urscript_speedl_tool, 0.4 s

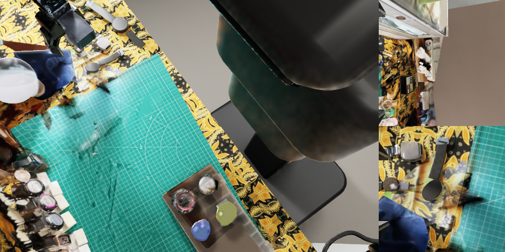R -306 761 489, -1 100 0, -71 0 -71, 77. L 58 535 -144, -86 23 -45, -46 1 89, 107. Camera 830, 0 95 32, 100 0 0

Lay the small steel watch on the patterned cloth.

speedl(in_tool([0.030, 0.010, -0.034, 0.00, 0.01, 0.01]), a=5) # right
rq_move(15) # right
speedl(in_tool([0.000, 0.000, 0.000, 0.00, 0.00, 0.00]), a=5) # left
rq_move(0) # left
